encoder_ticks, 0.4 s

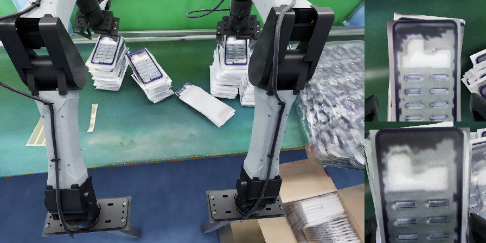R joints 0 124 125 -75 14 10, 477 -250 175, 27 -24 -93, -24 -95 18, 84. L joints -1 136 142 -75 -3 4, 536 206 168, 38 5 -92, -7 -99 -8, 84. Camera -91 -5 562, 55 -8 -83, -8 -100 4
2053,3457,3475,1193,2211,2167,84,2034,3591,3667,1199,2013,2097,84

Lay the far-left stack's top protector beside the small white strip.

2050,3464,3466,1196,2209,2165,84,2037,3631,3663,1196,2016,2098,83
